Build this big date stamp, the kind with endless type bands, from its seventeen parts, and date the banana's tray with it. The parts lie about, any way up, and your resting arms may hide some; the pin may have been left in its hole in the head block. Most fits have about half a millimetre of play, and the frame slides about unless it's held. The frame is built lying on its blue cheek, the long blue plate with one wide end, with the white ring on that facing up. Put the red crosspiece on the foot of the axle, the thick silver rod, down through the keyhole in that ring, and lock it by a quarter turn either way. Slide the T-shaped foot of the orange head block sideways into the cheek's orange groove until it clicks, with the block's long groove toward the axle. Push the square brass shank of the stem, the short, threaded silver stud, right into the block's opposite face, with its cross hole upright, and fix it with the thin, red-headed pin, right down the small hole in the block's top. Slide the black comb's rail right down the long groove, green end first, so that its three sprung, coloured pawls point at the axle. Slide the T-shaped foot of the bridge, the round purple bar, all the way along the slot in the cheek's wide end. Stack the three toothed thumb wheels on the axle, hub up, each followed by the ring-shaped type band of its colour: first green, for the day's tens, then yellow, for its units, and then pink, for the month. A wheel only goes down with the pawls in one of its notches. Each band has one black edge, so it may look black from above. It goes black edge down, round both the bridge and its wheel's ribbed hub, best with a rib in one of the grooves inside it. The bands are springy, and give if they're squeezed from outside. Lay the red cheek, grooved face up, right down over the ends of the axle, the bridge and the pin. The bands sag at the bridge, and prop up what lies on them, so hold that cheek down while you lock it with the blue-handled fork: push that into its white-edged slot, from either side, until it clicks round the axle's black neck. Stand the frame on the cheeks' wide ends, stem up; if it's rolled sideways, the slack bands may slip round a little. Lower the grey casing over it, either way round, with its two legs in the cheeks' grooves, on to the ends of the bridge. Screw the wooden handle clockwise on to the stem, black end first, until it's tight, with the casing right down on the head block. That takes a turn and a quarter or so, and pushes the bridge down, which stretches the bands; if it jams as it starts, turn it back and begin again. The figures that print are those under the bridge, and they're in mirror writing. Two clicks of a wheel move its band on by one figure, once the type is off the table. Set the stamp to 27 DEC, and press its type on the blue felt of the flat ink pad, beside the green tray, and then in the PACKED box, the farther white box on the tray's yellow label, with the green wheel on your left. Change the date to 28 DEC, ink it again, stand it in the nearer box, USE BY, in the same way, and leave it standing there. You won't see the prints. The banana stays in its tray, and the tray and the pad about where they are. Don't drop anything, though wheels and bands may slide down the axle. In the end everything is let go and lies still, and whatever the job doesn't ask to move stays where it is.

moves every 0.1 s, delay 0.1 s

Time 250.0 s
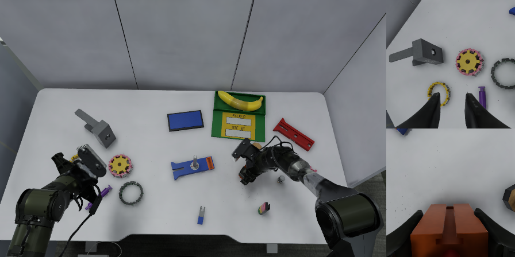C562 R550728331480596517563500578046 L434674313506581558566541437025

R500488499 L516506511496489485507
R499481500 L524508518494484478505
R493475500500495499490 L533513523491478471507
R486472502501489499490 L538515526489474467505
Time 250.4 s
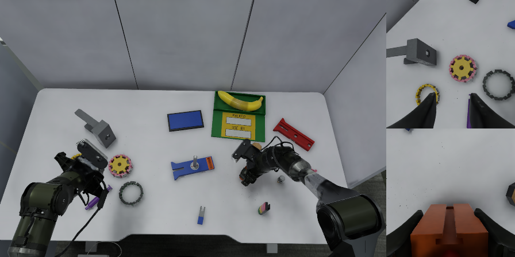C562 R550727329480597514562502578046 L438676315510582556579528445033

R471479500502478499490 L540517525486471466507
R460487497502468500490 L541518525485470467505
R452493493502460500490 L539516522485471470507
R448499489501457500490 L536516519485472473505
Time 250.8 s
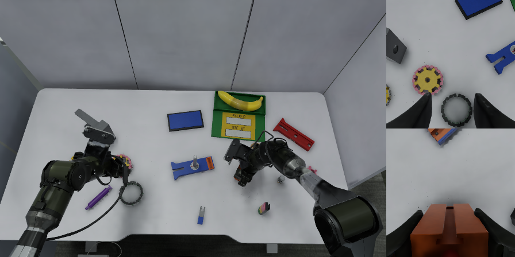C562 R541722328478597509541501591046 L450683322522585547596491472042

R453499487501462501490 L536518518483471474507
R458499488501467502490 L538520518482469474505
R466498491501473502490 L539523518480468474507
R470498493501477502490 L540524517479467475505
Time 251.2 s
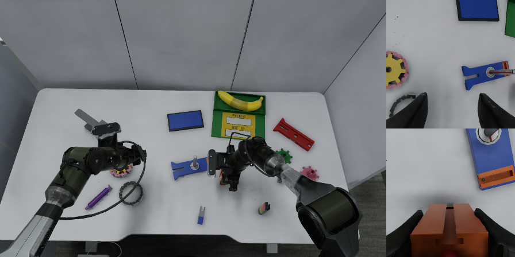C562 R527724323476597499499501600046 L462690326531587539592463509050

R480500500501484502490 L539526515478466476507
R487503506501490502490 L539527513477466477505
R492502510501496502490 L538528512476465479507
R494500511 L538529510475465480505
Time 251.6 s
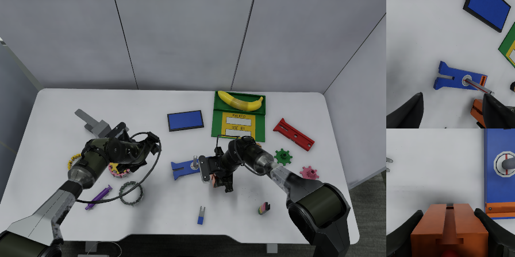C562 R521726322476597494481501598046 L474699330538587531570451552058

R495497511 L537531509475465482507
R495495510 L537532507474465483505
R496494509 L536533505474464484507
R497494507 L535534504474464486505
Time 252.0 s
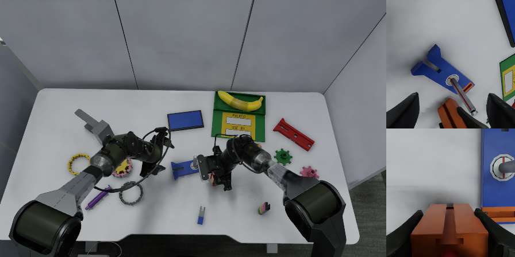C562 R520727324476597494480501598046 L486709332543588522534462586067

R498494506 L532533502475466488508
R498495506 L529531501477469489506
R498495505 L524526499481474491507
R498496504 L521523499484478493505
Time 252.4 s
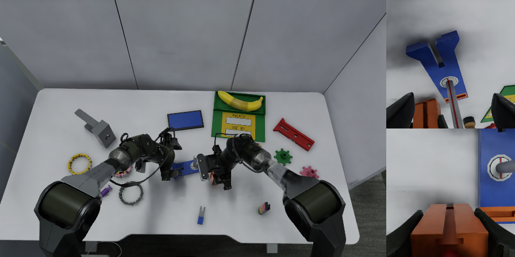C562 R520727324475597494480501598046 L495719333545588516496485599076

R498497503 L517518499488485495500
R499498502 L515516499491489496500
L515518500494494497500
L517522501496497498500
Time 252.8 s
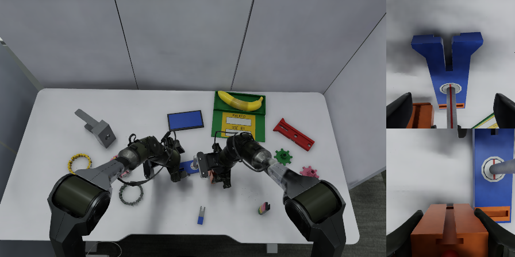C562 R520726325475597495480500598046 L500725333546588513478497597080

L518523502
L518523502
L515518501
L512513500
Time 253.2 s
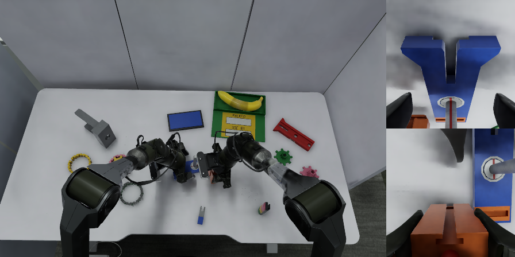C562 R520726325475597495481500598046 L504732334546588512475500597080

L508507499
L506503499
L505502498499501499460
L505502498499501499460
